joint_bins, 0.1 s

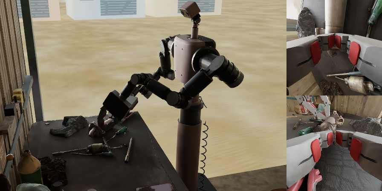R joints -105 68 -124 84 -35 21 -143, 494 -140 32, 63 74 -25, 76 -65 1, 16. L joints -130 -105 148 -70 -16 69 69, 579 16 55, 42 -40 -81, -59 56 -58, 11. Torso joints 90. Base. Camera 750 1660 856, -24 -91 -34, -97 25 0

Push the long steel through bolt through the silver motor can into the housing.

129 128 127 128 128 127 128 38 128 128 128 128 128 128 128 26 128 128 128 128
